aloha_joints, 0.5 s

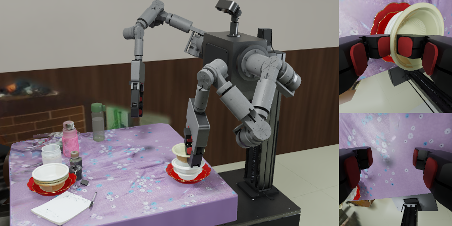R joints 25 58 133 86 -51 45 56, 444 -218 160, 14 30 -95, -41 -85 -33, 106. L joints -127 -60 112 -118 -76 118 -49, 349 309 119, -6 -39 -92, -20 -90 39, 2. Camera 945 1678 881, -32 -88 -34, -94 34 0
[-2.223, -1.044, 1.955, -2.067, -1.325, 2.054, -0.857, 0.02, 0.436, 1.018, 2.326, 1.499, -0.893, 0.780, 0.984, 1.00]

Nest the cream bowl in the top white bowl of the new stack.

[-2.170, -1.047, 1.964, -2.064, -1.272, 2.026, -0.810, 0.00, 0.436, 1.018, 2.326, 1.499, -0.893, 0.780, 0.984, 1.00]
